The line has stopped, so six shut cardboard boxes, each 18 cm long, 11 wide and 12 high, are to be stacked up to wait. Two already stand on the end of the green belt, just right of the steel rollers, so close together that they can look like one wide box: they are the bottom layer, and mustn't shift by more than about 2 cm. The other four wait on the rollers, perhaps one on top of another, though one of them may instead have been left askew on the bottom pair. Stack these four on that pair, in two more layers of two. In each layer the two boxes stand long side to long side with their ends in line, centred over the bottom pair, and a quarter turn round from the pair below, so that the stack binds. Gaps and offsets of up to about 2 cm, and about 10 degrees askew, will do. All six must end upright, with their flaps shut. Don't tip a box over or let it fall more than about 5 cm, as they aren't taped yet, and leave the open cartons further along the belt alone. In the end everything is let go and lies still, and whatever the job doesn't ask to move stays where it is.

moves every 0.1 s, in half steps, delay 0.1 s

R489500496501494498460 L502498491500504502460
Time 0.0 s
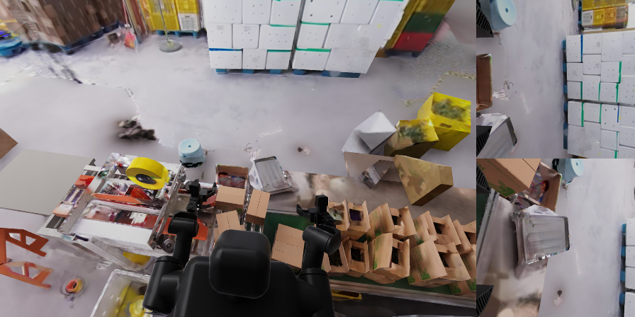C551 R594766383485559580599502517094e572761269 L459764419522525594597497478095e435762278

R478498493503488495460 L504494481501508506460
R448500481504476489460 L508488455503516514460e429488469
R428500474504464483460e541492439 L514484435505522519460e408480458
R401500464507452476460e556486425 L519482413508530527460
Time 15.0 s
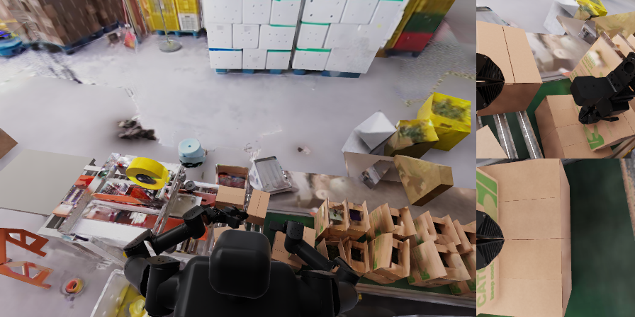C551 R580831350508600497532500595000e605744282 L516786372574562527476561424000e401739305

hold
hold
R494492510502498500500 L501502506503498503500
R490486517506498501500 L503504512503496505500
R476468538512496505500 L506508525506492509500
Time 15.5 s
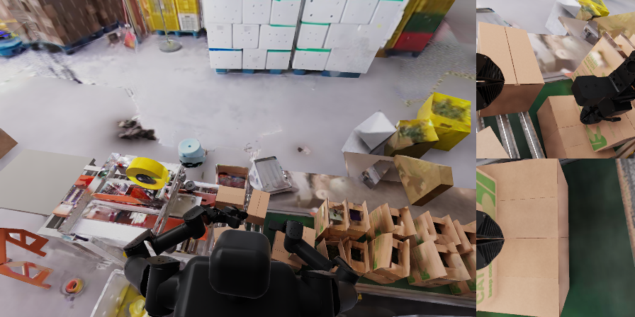C551 R579830351508600498531499595000e605744282 L515786373572563528476561425000e402739305

R468456555516496507500 L507510537507488511500
R458438576523496509500 L508514550510484514500
R450428586527496510500 L506518560513480520500
R448422592529494510500 L508520562513480520500
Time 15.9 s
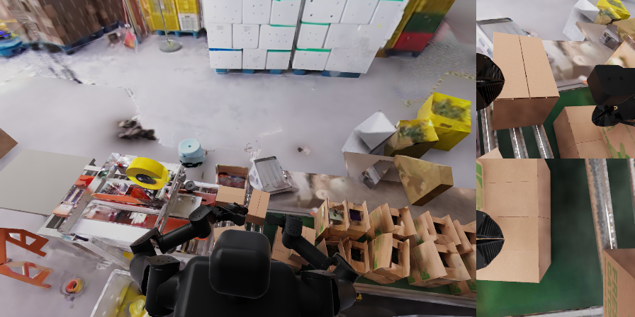C551 R572821362503599510529489595000e604743285 L516788382563567540478564426000e407741308

R446422593529494510500 L510518561513480520500
R448422592527494510500 L506520562513478520500
R450422592527494510500 L510518561513478520500
R457432580525496509500 L508518553510482518500
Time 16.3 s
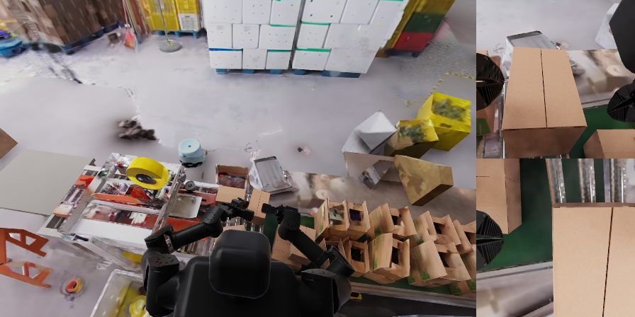C551 R562806381496595530526472593000e601743290 L517792395546570555481568430000e419744314

R462444564520496508500 L507514546508486515500
R473462543512498505500 L501512533507490511500
R486476528507500504500 L503508520504494507500
R495490514 L502504508
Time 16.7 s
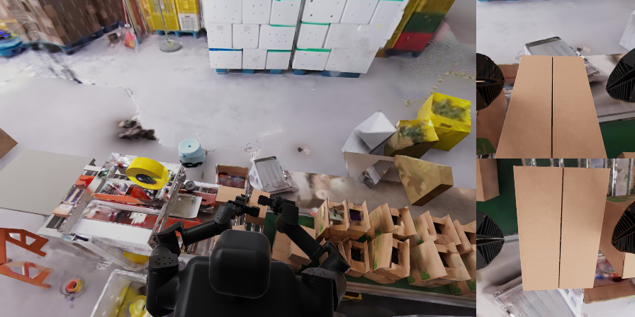C551 R555796393491591541525462589000e598743295 L518794403534570563481571432000e428744318

R499496504 L501500504
hold
hold
R500512500 L500512502
R500524500 L500524502
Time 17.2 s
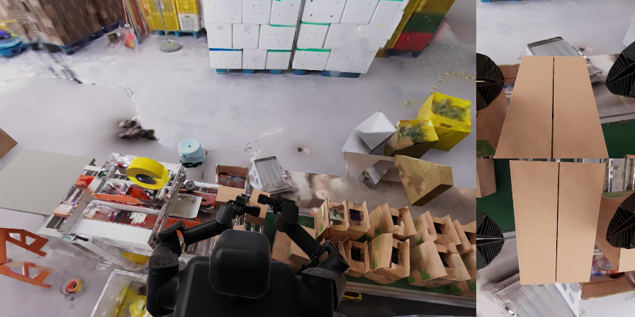C551 R555795394490590542526461589000e597744295 L518795404533570563481571432000e430744319

R500542498 L502542500
R498554499 L503554497
R493554497 L501552496
R489548498 L499548496
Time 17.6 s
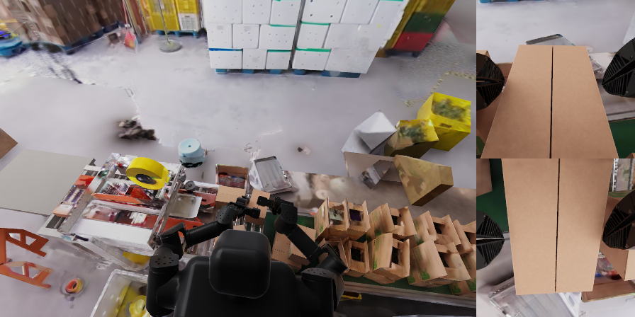C551 R554803395490590543526461588000e595745294 L519802405534569564480571433000e431746317

R485532497 L501538494
R485518495498498500500 L510518491498500500500
R481506496500496502500 L522504487500504498500
R471502499501494504500 L533500482499508496500
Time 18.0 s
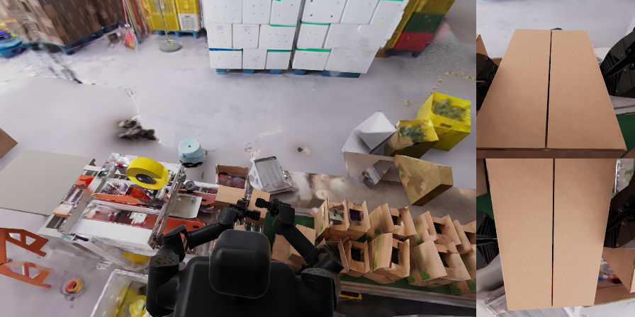C551 R552807395490590542526461589000e592747294 L519807404533570563481571432000e433747316

R467494498501494504500 L539492481499508494500
R463486499499492506500 L544484479499510494500
R463472499501492506500 L544468479499510494500
R465456500501492506500 L542454480501510494500
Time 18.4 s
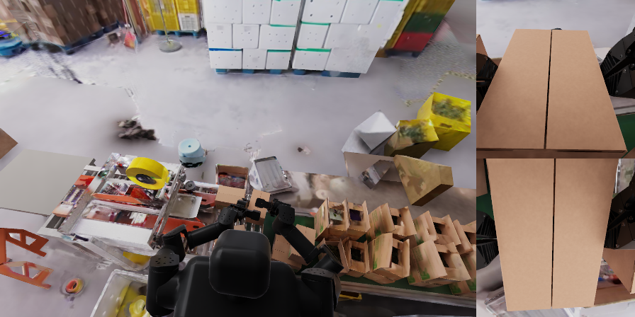C551 R552807395490591541526462589000e593747294 L519807404533570563480570432000e433747316

R466450506503494503500 L543448484503508493500
R469452507505494503500 L541452484501508496500
R468466503505492505500 L541468480501510496500
R468478503505492505500 L542478480501510494500
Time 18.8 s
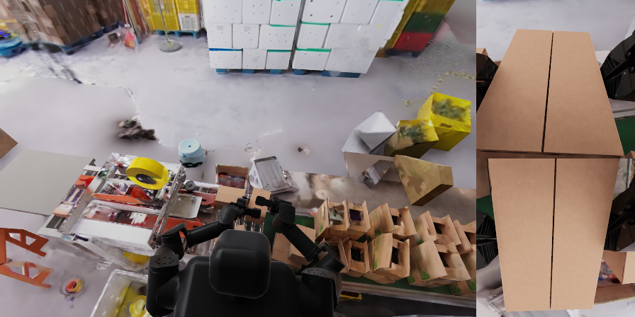C551 R552802394490591541526463589000e594745295 L519801404532570563481570432000e432746318

R468484503503494503500 L542486480501510494500
R467486501503494503500 L542488478499510494500
R468486503503492505500 L540488478499510494500
R466486504503492505500 L541486480501508494500
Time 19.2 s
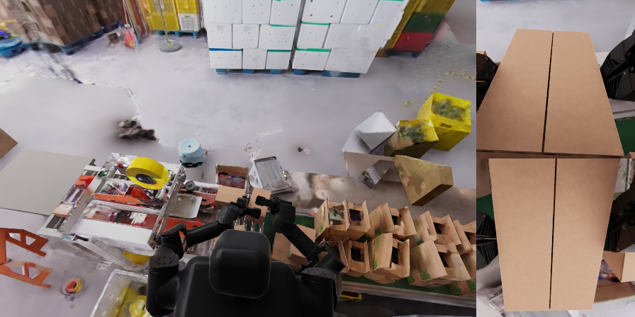C551 R552801394490591541526462589000e594745295 L519800405533570563480571432000e432746318

R468486503503494505500 L542486480501510494500
R469488501503494503500 L544486479501510494500
R469488501503494503500 L544486479499510494500
R467488501503494503500 L542486480499510494500
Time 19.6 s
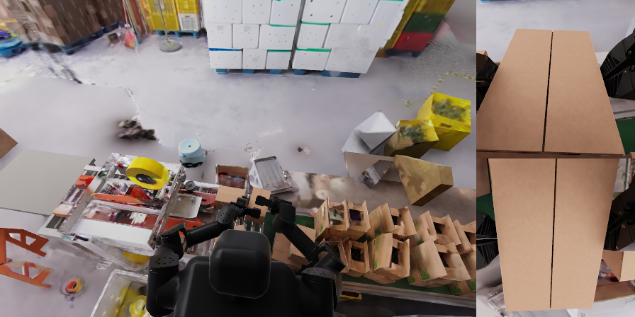C551 R552801395490590541526462589000e594745295 L519801405533570563480571432000e432746318

R467486501503494505500 L542486480501510494500
R468486503503494505500 L542486480501508496500
R466486504503492505500 L541486480501508496500
R466488502503492505500 L541486480499508494500
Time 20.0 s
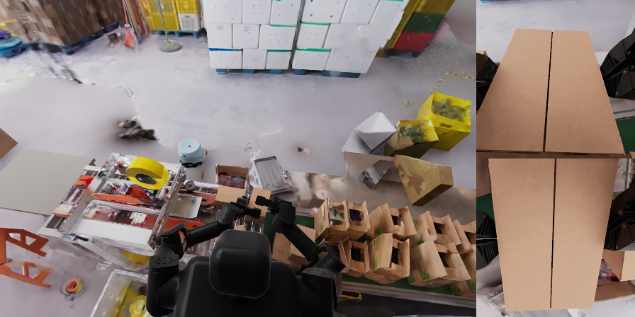C551 R552801395490590542526462589000e594745295 L519801404533570563480571432000e432746318

R467488501501494504500 L542486480499510494500
R467488501501494504500 L542486480501510494500
R468488503503494505500 L542484480501510494500
R468488503503494505500 L542484480501510494500
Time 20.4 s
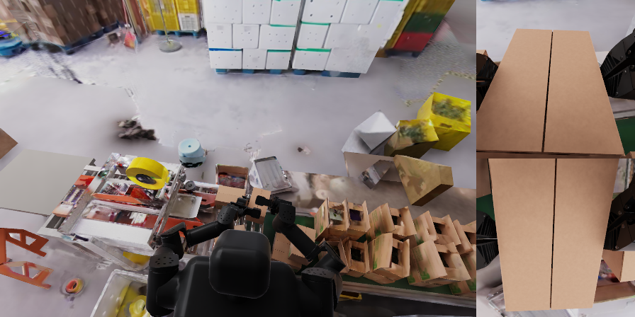C551 R552801395490591541526462589000e594745296 L519801404533570563481571432000e432746318

R467488501503492505500 L542486480501510494500
R465488500503492503500 L541486480501510494500
R467488500501494504500 L542486480499510494500
R471486490501494504500 L546484471499508494500
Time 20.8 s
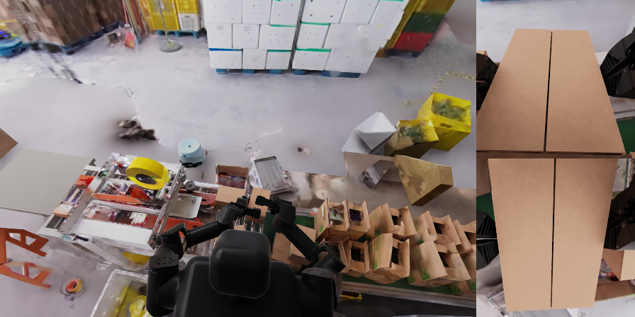C551 R552801395491591541526462589000e594745295 L519801404533570563480571432000e432746318

R476482487503492505500 L551480463501508494500
R493484463503494503500 L566480439501510494500
R507486441 L577482418498512492500
R521486421502498500500 L591484396498514492500
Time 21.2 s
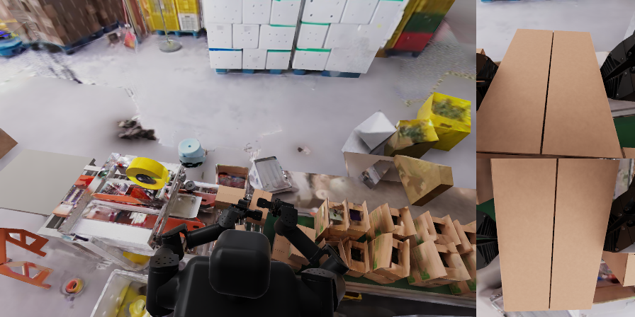C551 R555800389490591541525462589000e598745291 L522800399533570563481571432000e432747316

R530486409502498500500 L596482385498516492500
R534488402500498500500 L601484378498516490500
R536488401500500500500 L599484378498516490500
R531490406500500500500 L594486383498514492500
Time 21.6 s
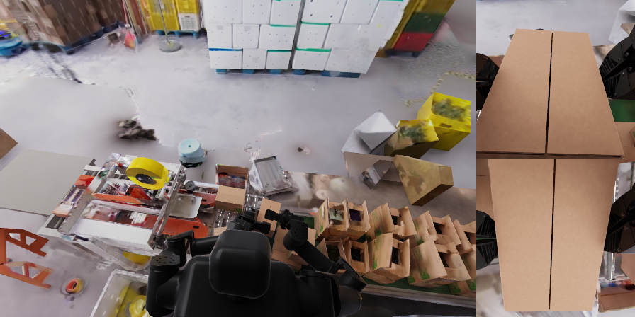C551 R566799371495591541527462589000e609742276 L533799382537569562479571433000e437750312

R528490409500500500500 L588486387498514492500
R516504430 L577500406498514492500
R506518447 L566512423498512492500
R489540472503494503500 L554534448499510494500
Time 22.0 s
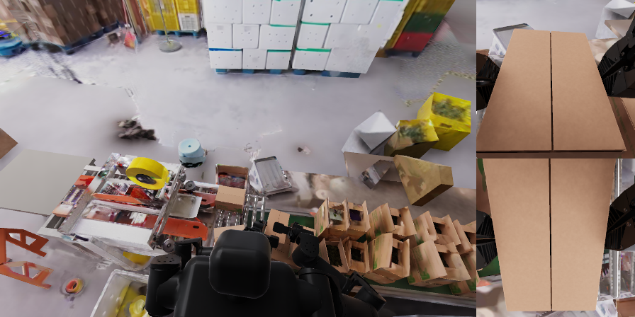C551 R576801355498591540529462588000e616736262 L543800366541569560478571433000e442754307

R478556487501494504500 L545550463499510494500
R470548495499496506500 L538542470499508494500
R469530497501496506500 L537522473499508494500
R476518502503494505500 L545506475498508492500e516500498
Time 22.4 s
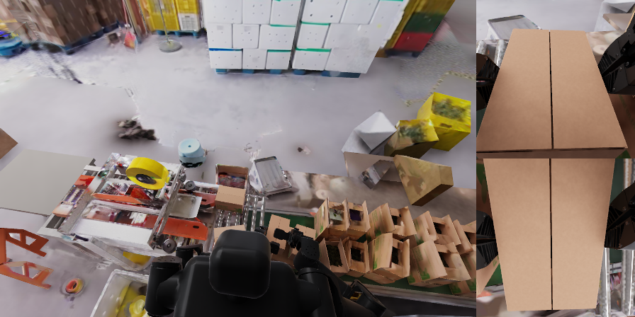C551 R578811352499591540529462588000e615737257 L544811363541569560478571433000e444756303

R481516498501494506500 L551502474498508492500
R481512498501494506500 L552496475501508494500
R479508499501494506500 L550492476501508494500
R481508496499496506500 L536496477499508494500
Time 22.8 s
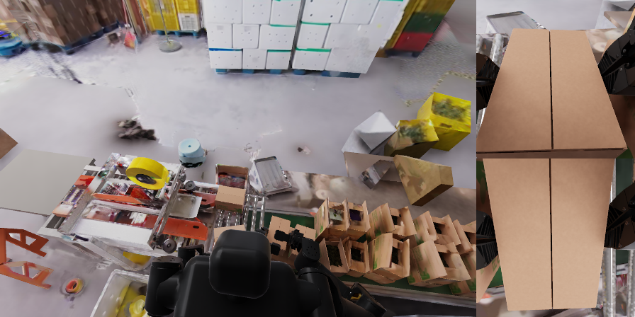C551 R579815352499591541528461588000e614738256 L546815363541569559478571433000e446757302

R485506495499498504500 L525500482499506496500
R491502498500498502500 L512498491500504498500
R500500498502500500500 L500500500500500500500
R501496498 L498502500
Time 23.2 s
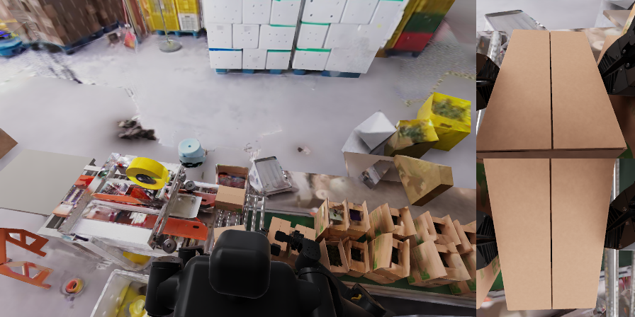C551 R580816351499591540529462588000e614738255 L547817362541569559478570433000e446757302

R503494497 L496506501
R503472497 L496522501
R503454497 L496538501
R504440499 L498538499500502500500
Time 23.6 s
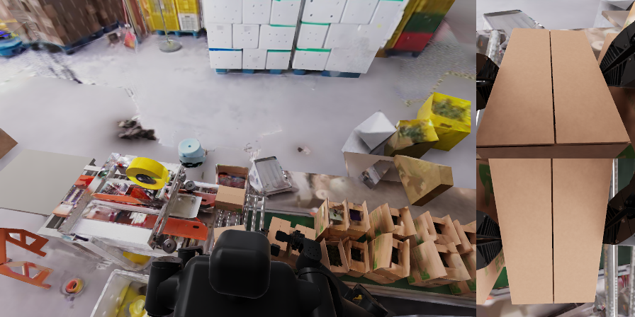C551 R580813351498591540529462588000e616736255 L546819362542569559478571433000e446757301

R506438499 L505528497
R508450498 L511516493
R510464498 L518506488498502500500e512496507
R511478493 L524498488e515496511
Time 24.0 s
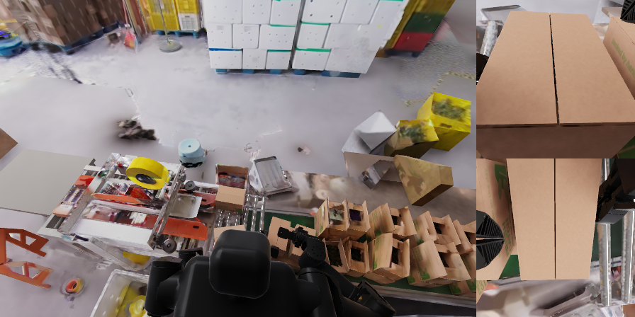C551 R581802351498591541529461588000e619732255 L547824362542569559477571433000e448758300

R511486493 L532496486
R507494494 L537496483
L537496481
L537496481
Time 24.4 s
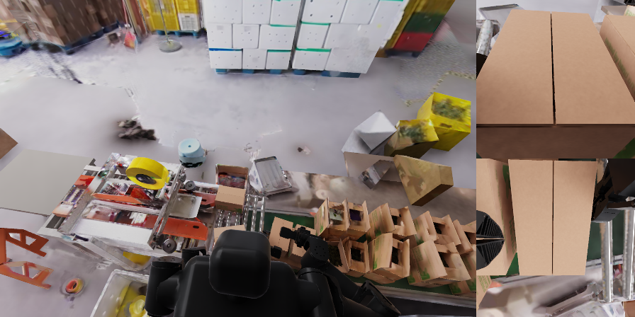C551 R583800350499591541529461587000e621730254 L550824361541569559477571433000e451757301

L537496481
L527496483
L517498486
L501496496
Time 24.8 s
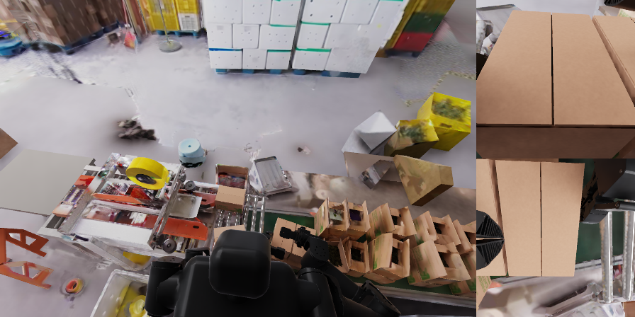C551 R583800350498591541529461588000e621730254 L554824360542569559477571433000e454757300

L488494503500500500500
L490494502
L495498503
hold
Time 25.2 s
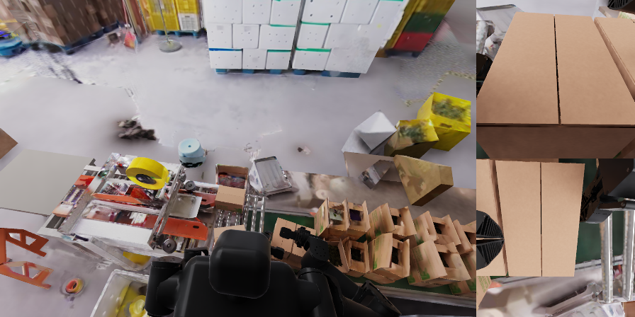C551 R583800350498591541529461588000e621730254 L553823360542569559477571433000e453757301

hold
R491500506 L497486503
R485500514499498502500 L495474505
R467498533499496506500 L475440518
R455498545500496508500 L456414531498498500500
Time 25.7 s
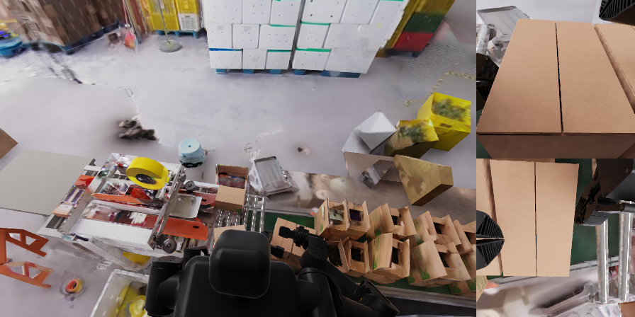C551 R580800352497592540528462588000e620731257 L551819361542570558477570433000e450756303

R435496563500494510500 L426394554498494500500
R425496575499492513500 L411386566500494500500
R420494580499492515500 L392410581500494502500
R420494580501492514500 L386434584499494502500
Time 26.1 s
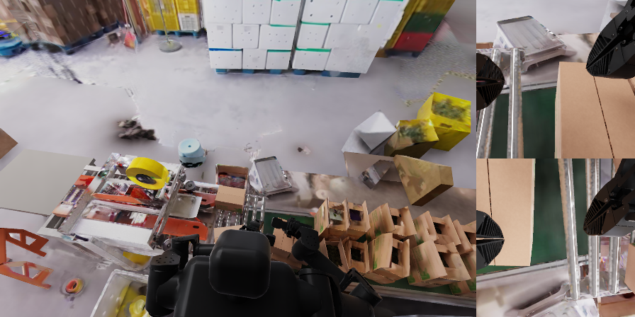C551 R567799364487591539527466590000e613739268 L535801371538572558478568430000e436751311

R418494579501492512500 L380468584497492503500
R420496578499492513500 L382482583498492500500
R420494578499490515500 L380494584497492503500
R422496578499492513500 L378494584497492503500
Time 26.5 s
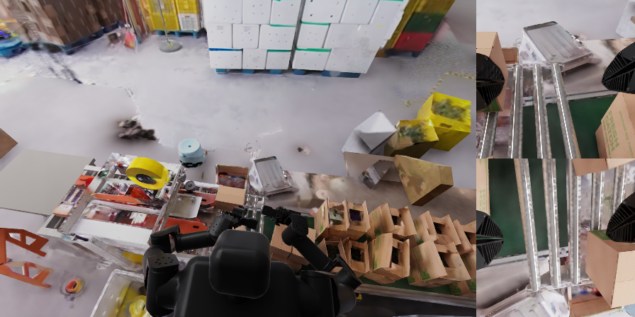C551 R550798379476590537524468592000e603745283 L511796387535574557480566427000e418743315

R422496578499492513500 L377496587497490503500
R417494577499490513500 L375496587499490504500
R424494578499492513500 L376496585499492504500
R421494576499492513500 L374496585497490505500
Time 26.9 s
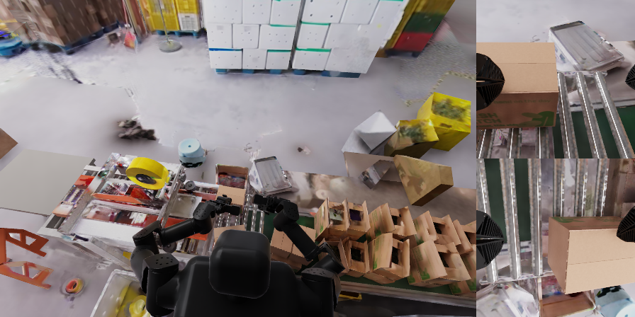C551 R534797394465587534521471594000e591746296 L488796403530577557482563424000e406736314

R434496567498494511500 L390494575497490503500
R443496556498494509500 L408494565499494502500
R464498539499496506500 L438498543
R477500526 L457498529500496502500
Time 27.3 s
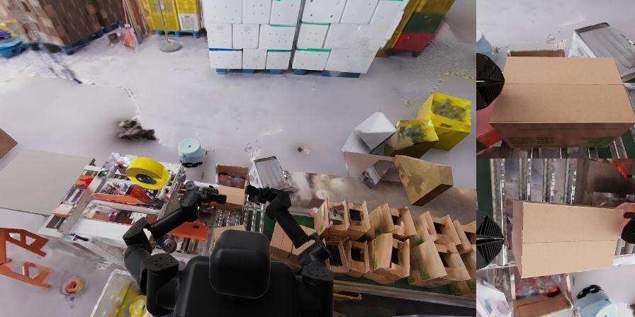C551 R521796406456584532518474595000e581744307 L468795416526578556484561422000e401730315

R490502511 L482498512
R493498504 L493498506
hold
hold
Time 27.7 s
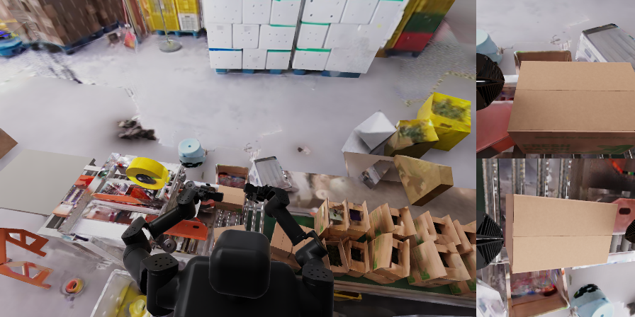C551 R519796408455584532518474595000e579743310 L464795418525578557485561422000e400729315

hold
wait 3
R500512502 L498512500
R500522502 L498522500
R498540500 L503542497
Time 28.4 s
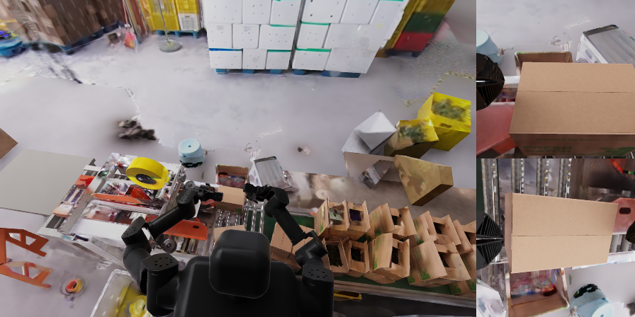C551 R519797409456584532518474595000e578743310 L464796419525578557485562423000e401729315

R495552497 L509556496
R491556496 L512556491
R489548496e492496508 L513548493
R485528497e498492509 L519532492
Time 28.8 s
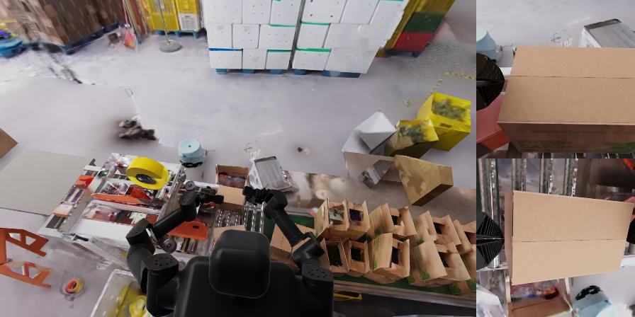C551 R517806409455584532518474595000e576743310 L465805419525578557485562423000e403732315

R488510501500498500500 L520520491498502499500
R482498500501496504500 L526508490497504497500
R470492497501496506500 L538504487499508494500
R464482496501494506500 L546496485499508494500
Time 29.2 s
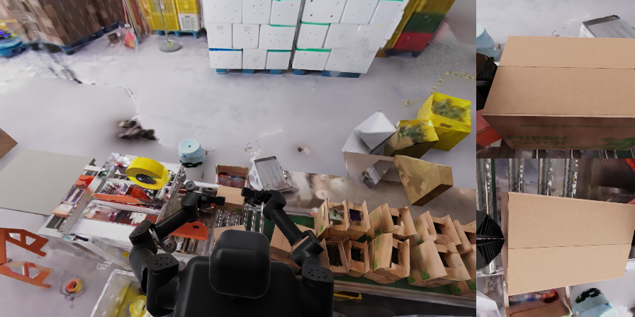C551 R516809409455584531518474595000e575742311 L466808419525578557485561422000e405733316

R460474497502494508500 L552488484499510494500
R460458497504494507500e509490510 L550472484499510494500
R461444499504494507500e515486511 L548458487501510494500
R462436503506492507500 L549452490503508493500
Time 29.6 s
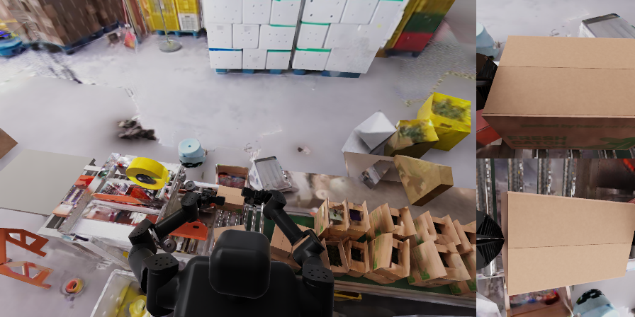C551 R516808408455584531519475595000e576742312 L467806418525579556485560422000e405733316

R462442503506492507500 L547458491501508494500
R461458499504492507500 L548472487501510494500
R461468499504492507500 L547482489501510494500
R461474499504494507500 L548488487501510494500
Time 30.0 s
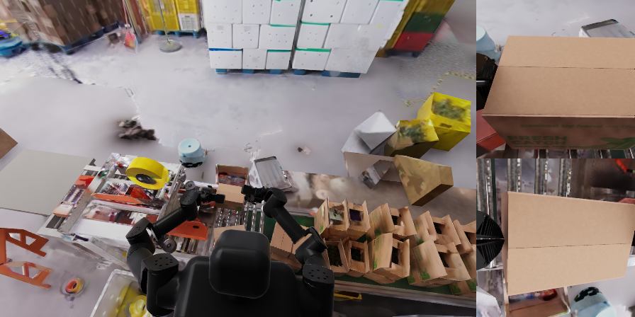C551 R516803409455584531518475595000e578740312 L467801419525579556485561422000e403731316

R461474499504494507500 L548490487501510494500
R463474499504494507500 L548490487501510494500
R463474499504494507500 L548490487501510494500
R461474499504494507500 L548490487501508494500
R461476499504492507500 L548490487501508494500
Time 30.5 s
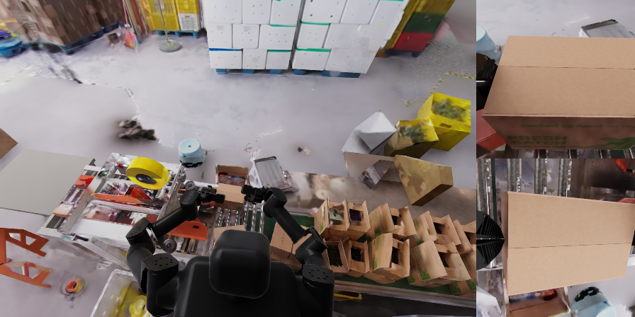C551 R516803409455584531518475595000e579740312 L467801419525579556485561422000e403731316

R471464492504494507500 L557478480500510492500
R480452486504494507500 L568466474500512492500
R506426472504494507500 L592438462499516488500
R528406461503496505500 L610414452499518486500
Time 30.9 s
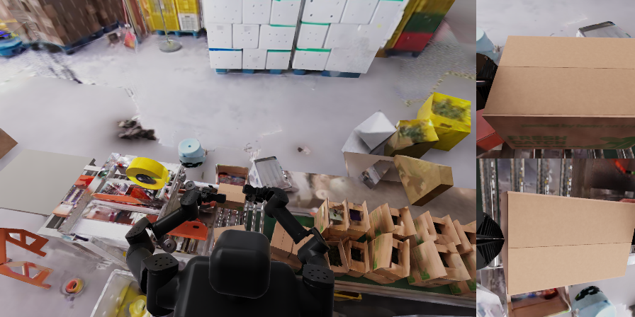C551 R519799407456584531519475595000e583740311 L469798417526579556485561422000e403731316

R552398451505496505500 L632404442498522484500
R566404441506496507500 L641410436498522482500
R578434437504498507500 L650436430497524480500
R580458438503498505500 L651456427499524480500
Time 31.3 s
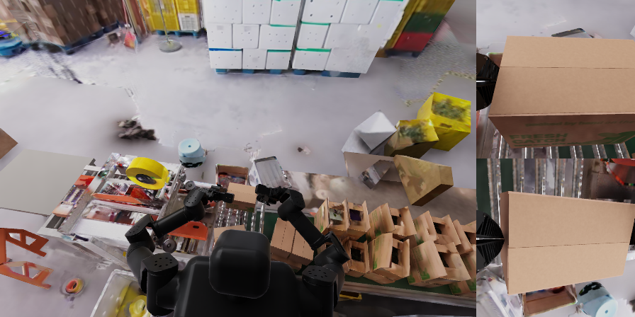C551 R536784398456584532521474594000e599738301 L487783409537577552483560422000e404730318

R579478434503498503500 L650476424498524482500
R579484436 L648486422496524482500
R579486436503498505500 L646488422496522482500
R582484438 L648486420498522482500
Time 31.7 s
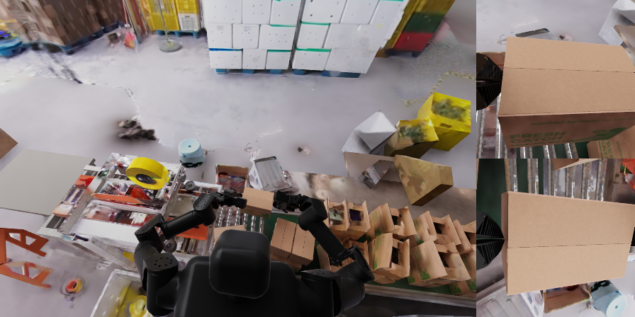C551 R558781385457584534523474594000e614733285 L510780398549574546481561423000e412735320

R582486438503498503500 L645486419498524482500
R584486437503500503500e540462415 L645486417495524481500
R582486438e534460416 L643486419495524481500
R584488437501500506500 L643486417496524482500
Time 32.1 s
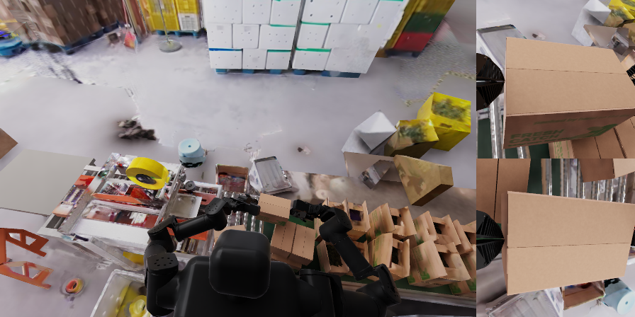C551 R580781373458584535526474593000e624724268 L532779388560570540479561424000e422740321

R589488440 L644486415496524482500
R589490440503500503500 L644484413493524481500
R572490450 L625486419494522483500
R558494458503500503500 L610488427496520484500
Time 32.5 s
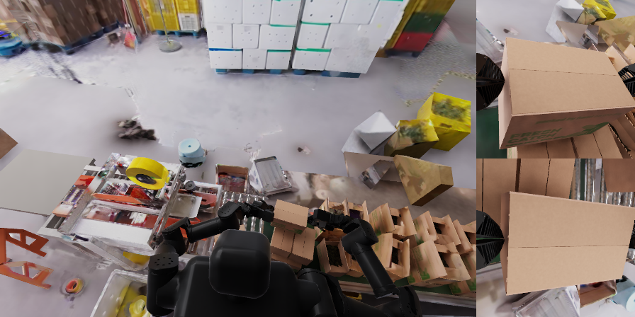C551 R601780361459584536528474592000e628717254 L554780378569565531477561424000e435743321

R533502474 L585496441497516488500
R515510484 L566502448498514490500
R493510496503496503500 L546504458498510492500
R484510502503496503500 L534504463499508494500
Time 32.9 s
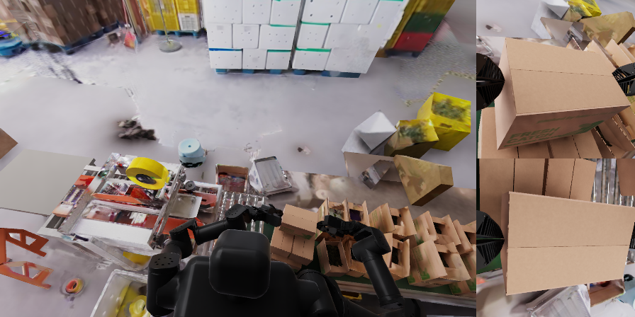C551 R611783356459584536529474592000e627717249 L564782373573562527476561425000e441745321

R479506505505496503500e494514501 L531500466499508494500
R479500505505496503500e494514501 L531496468501510494500e506496507
R482500504503496503500 L523498474499508496500e502494508
R484500504 L513500478500506498500
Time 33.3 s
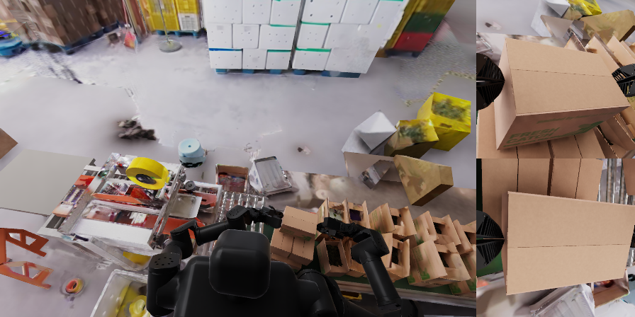C551 R612787355460584537530474592000e626718249 L565786372573562527476561424000e442745321

R493496504502498501500 L505502486500502498500
R499494504 L499502496500500500500
R508492500 L491496498
R516490496500500500500 L484494502
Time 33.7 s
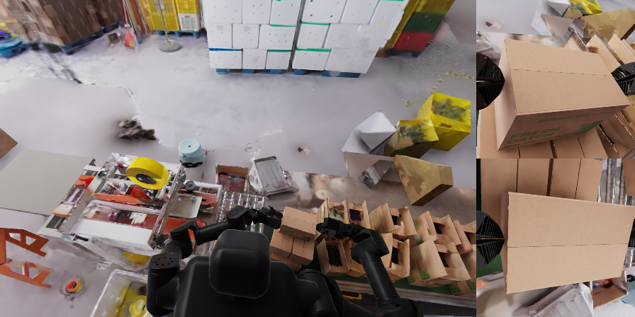C551 R612787355459584537529474592000e626719249 L564787372573562527476561424000e441745321

R514494497 L486496503e486490510
R506498499 L496498501e494492508
hold
hold
